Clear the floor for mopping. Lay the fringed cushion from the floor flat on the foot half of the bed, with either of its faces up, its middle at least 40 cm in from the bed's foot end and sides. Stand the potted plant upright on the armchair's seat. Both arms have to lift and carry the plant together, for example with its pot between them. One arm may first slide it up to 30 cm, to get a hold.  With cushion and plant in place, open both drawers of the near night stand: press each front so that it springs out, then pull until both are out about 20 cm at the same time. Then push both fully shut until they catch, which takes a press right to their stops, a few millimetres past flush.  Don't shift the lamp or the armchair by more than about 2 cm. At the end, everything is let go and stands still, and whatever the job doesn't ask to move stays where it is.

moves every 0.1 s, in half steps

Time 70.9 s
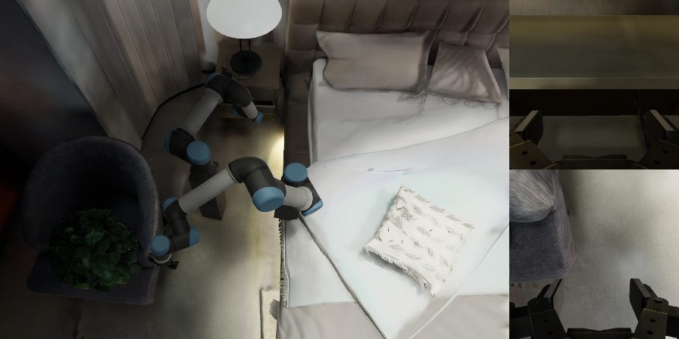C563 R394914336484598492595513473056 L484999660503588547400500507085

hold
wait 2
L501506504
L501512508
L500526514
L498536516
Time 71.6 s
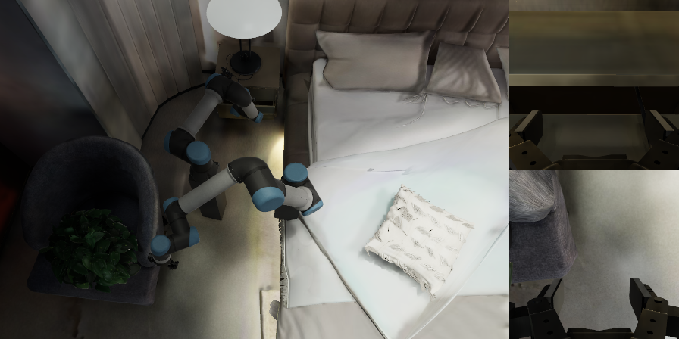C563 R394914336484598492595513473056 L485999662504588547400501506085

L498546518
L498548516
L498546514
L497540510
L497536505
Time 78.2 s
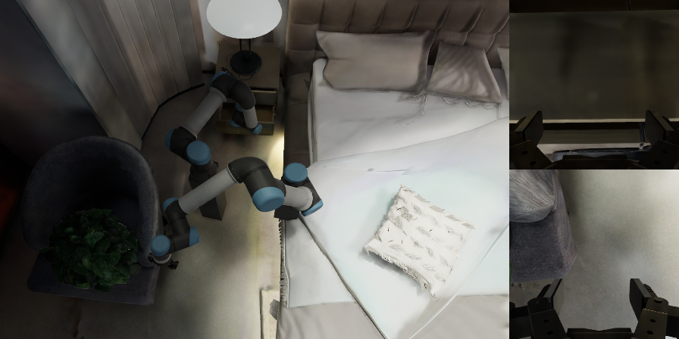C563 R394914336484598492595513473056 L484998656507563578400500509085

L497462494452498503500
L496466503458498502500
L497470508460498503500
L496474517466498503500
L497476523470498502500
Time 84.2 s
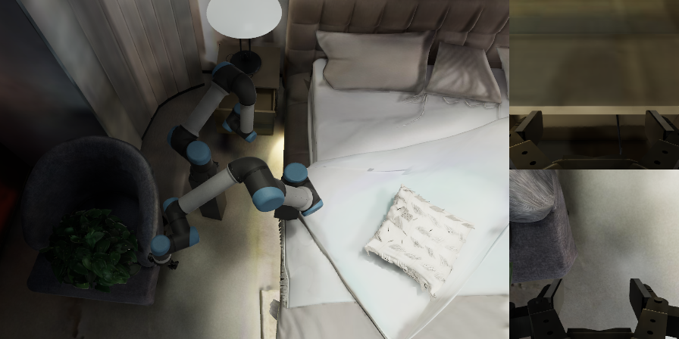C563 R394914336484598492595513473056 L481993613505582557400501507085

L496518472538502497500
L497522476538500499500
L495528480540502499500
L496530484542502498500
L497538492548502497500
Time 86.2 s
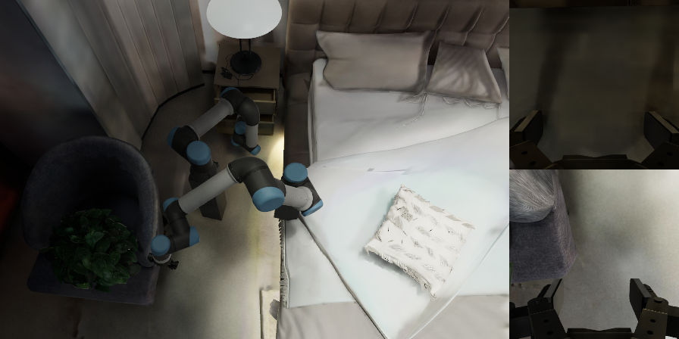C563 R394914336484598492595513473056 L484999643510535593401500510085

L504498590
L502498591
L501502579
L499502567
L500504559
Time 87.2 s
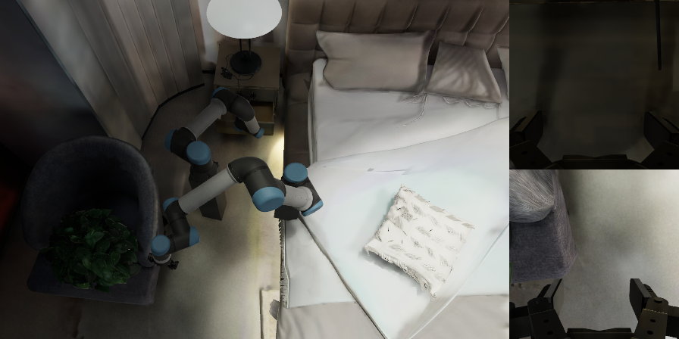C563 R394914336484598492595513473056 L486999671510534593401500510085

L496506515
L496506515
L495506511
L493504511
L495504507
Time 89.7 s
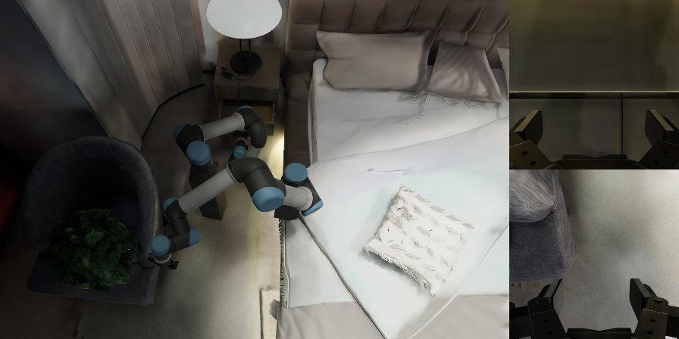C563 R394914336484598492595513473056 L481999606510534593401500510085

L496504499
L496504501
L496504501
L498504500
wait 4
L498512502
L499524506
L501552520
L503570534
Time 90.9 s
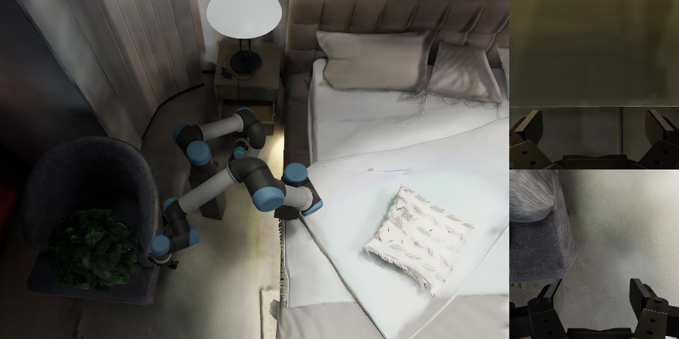C563 R394914336484598492595513473056 L481999608509534593401500510085

L503566554
L503550566
L502524558
L500512544
L500502530
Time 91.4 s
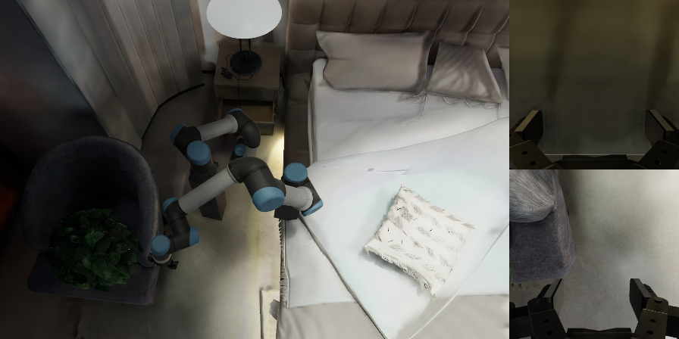C563 R394914336484598492595513473056 L482999620509534593401500510085

L502500532
L504498542
L505498554
L506496572
L509494582
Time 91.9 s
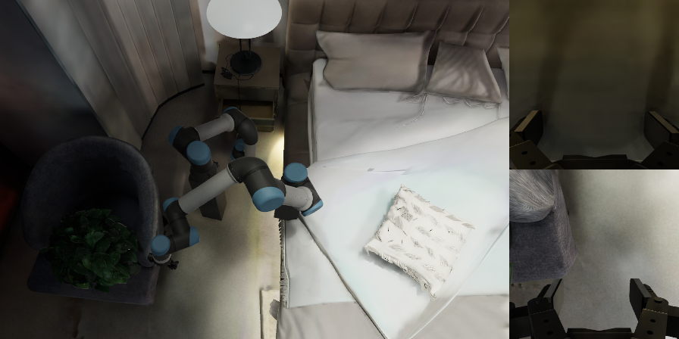C563 R394914336484598492595513473056 L482999631509535593400500510085

L508494590
L509494592
L508494590
L508496590
L505496584
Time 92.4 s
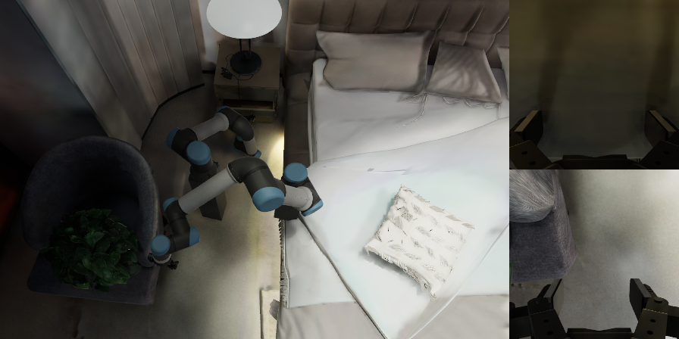C563 R394914336484598492595513473056 L484999651509535593400500510085

L505498578
L503498564
L504498558
L503498550
L503498548
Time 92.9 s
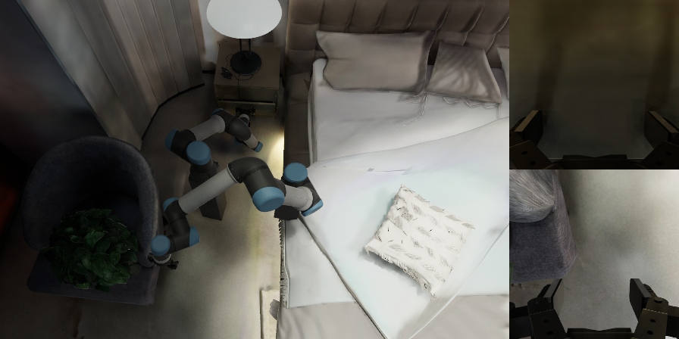C563 R394914336484598492595513473056 L485999665509535593400500510085

L503498540
L503496534
L501496522
L502496516
L502498512
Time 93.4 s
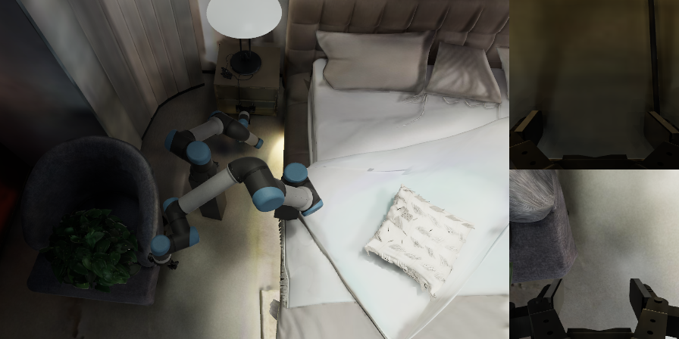C563 R394914336484598492595513473056 L485999671509535593400500510085

L502498512
L501498510
L501498508
L501498508
L501498508
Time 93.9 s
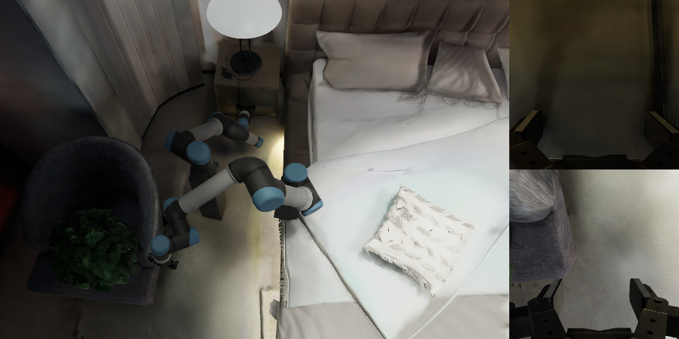C563 R394914336484598492595513473056 L485999673509535593400500510085

L501498508
L501498506
L501496504
L499496504
L497496496
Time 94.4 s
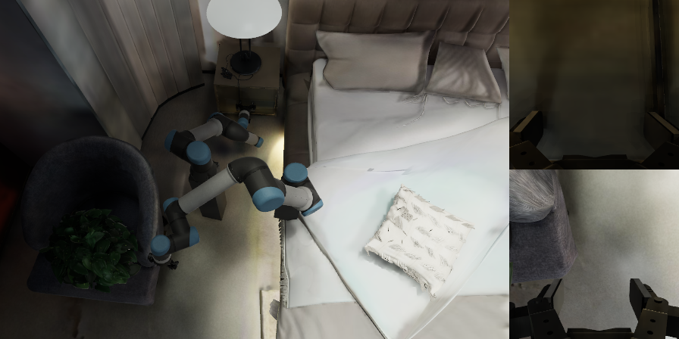C563 R394914336484598492595513473056 L485999673509535593401500510085

L499496492
L498492474
L499490462
L500484441498500498500
L501478433
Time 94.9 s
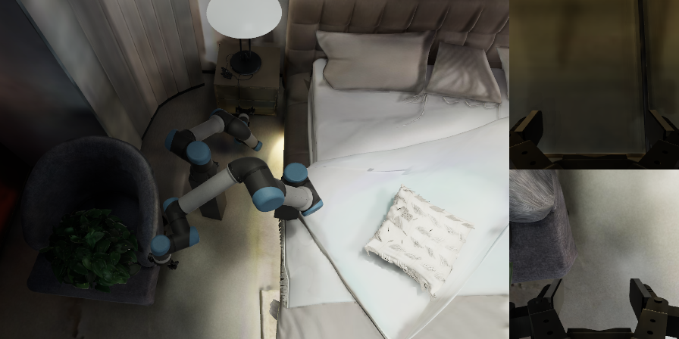C563 R394914336484598492595513473056 L484999664509536593400500510085

L502470423496500499500
L501466419494500501500
L500458413492500501500
L500452411492500499500
L502442409492500499500
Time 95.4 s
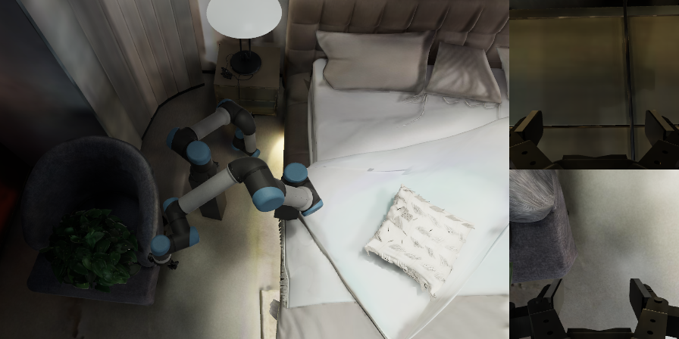C563 R394914336484598492595513473056 L482999643509542590400500510085

L501438407490500499500
L501428405490500499500
L499424403492500499500
L499420405494500499500
L499418407494500499500
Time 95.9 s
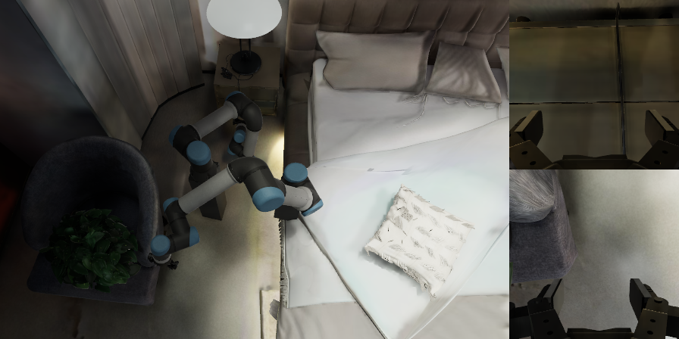C563 R394914336484598492595513473056 L481999621508549587400500510085

L501424421
L503430433
L502450455
L504462469
L504480487
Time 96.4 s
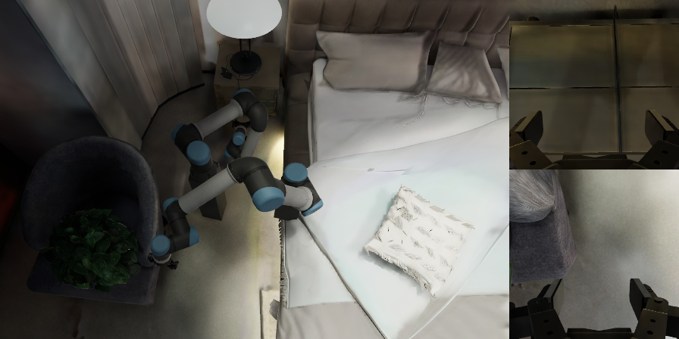C563 R394914336484598492595513473056 L480999608508550586400500509085

L505488495
L504494501
L504494501
L502496502
hold
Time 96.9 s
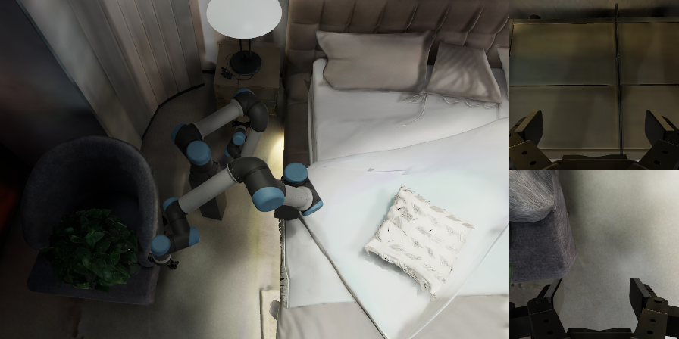C563 R394914336484598492595513473056 L481999608509550586400501510085

hold
hold
hold
hold
hold
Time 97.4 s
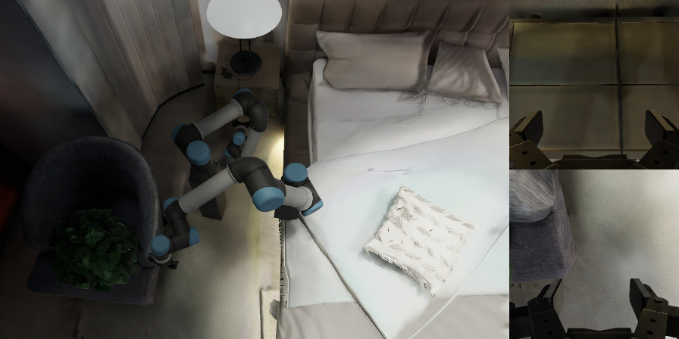C563 R394914336484598492595513473056 L481999608509550586400501510085

hold
hold
hold
hold
hold
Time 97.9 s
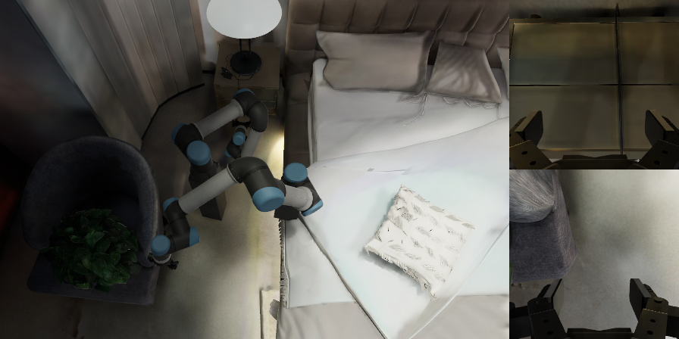C563 R394914336484598492595513473056 L481999608509550586400501510085

done
